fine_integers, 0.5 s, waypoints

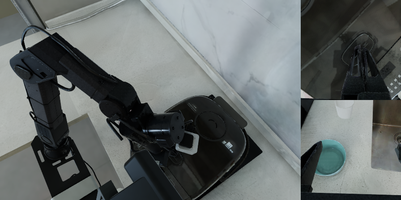R 133 -326 188, 91 3 -41, 4 -100 2, 101. L 266 52 238, 38 -42 -83, -74 -67 -1, 0. Camera 147 -5 768, 26 38 -89, 82 -57 0
13292,-32637,18759,-26329,-787,-17041,10100,26648,5163,23782,25546,-11378,7931,0

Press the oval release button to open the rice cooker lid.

13292,-32637,18759,-26329,-787,-17041,10100,26923,5289,20811,25570,-11396,7908,0
